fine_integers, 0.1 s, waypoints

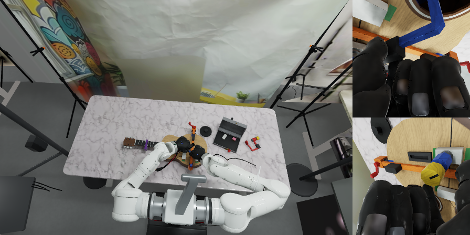R 366 -108 150, -1 1 -100, -78 -63 0, 47, tips 6 -124 213, 23 -172 203, 12 -122 113, 25 -126 115, 25 -115 98. L 409 -40 120, -28 -42 -87, 86 -50 -3, 15, tips -8 153 187, 1 165 190, -9 130 109, -4 126 98, 9 126 85. Camera -80 13 1416, 50 3 -87, 7 -100 0
36551,-10816,14980,-28277,13571,137,4682,608,-12412,21323,2297,-17170,20331,1235,-12182,11273,2528,-12577,11479,2509,-11498,9798,40923,-3987,12004,24474,14260,-6781,1492,-801,15335,18700,136,16501,18978,-857,13006,10890,-400,12641,9753,858,12572,8508

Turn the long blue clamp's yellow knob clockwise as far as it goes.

36754,-11086,14935,-30342,8092,158,4986,633,-12432,21316,2313,-17142,20316,1234,-12182,11272,2527,-12577,11478,2506,-11499,9796,40923,-3987,12004,24476,14259,-6778,0,-967,15450,18677,58,16673,19071,-858,13006,10889,-391,12637,9763,858,12572,8507
